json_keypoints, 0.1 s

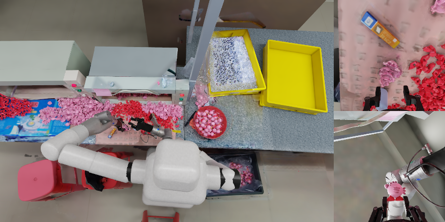R 284 266 243, 21 88 43, -54 47 -70, 31. L 294 366 66, 5 -21 -98, 95 32 -2, 45. Camera 21 40 1277, 32 2 -95, 6 -100 1
{"right": {"points": [258.7, 160.8, 191.7, 297.7, 254.0, 261.2, 270.2, 278.1, 225.8]}, "left": {"points": [288.1, 390.7, 183.7, 324.4, 376.3, 65.7, 263.0, 355.8, 67.0]}}

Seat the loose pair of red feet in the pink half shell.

{"right": {"points": [259.0, 160.7, 191.8, 294.3, 257.1, 256.7, 274.0, 274.8, 230.6]}, "left": {"points": [284.3, 390.6, 178.7, 318.1, 375.3, 60.1, 256.3, 356.5, 62.5]}}
